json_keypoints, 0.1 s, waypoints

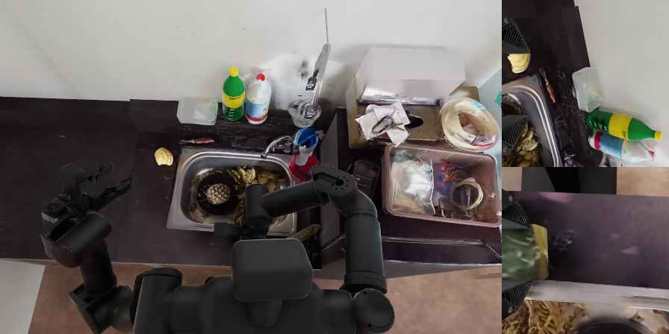R 229 42 48, -5 8 -100, 100 4 -4, 57. L 380 435 381, 75 -34 -56, -38 -92 4, 71. Camera 34 34 1329, 37 0 -93, 3 -100 1
{"right": {"points": [234.5, 32.0, 167.3, 190.6, 39.8, 49.4, 267.5, 43.2, 46.1]}, "left": {"points": [289.3, 475.1, 448.5, 362.3, 392.8, 382.4, 397.2, 476.7, 379.1]}}

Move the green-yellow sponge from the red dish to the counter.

{"right": {"points": [235.0, 32.3, 166.3, 197.2, 39.8, 48.2, 261.8, 43.1, 45.4]}, "left": {"points": [289.3, 475.1, 448.5, 362.4, 393.0, 382.4, 397.1, 476.5, 379.1]}}
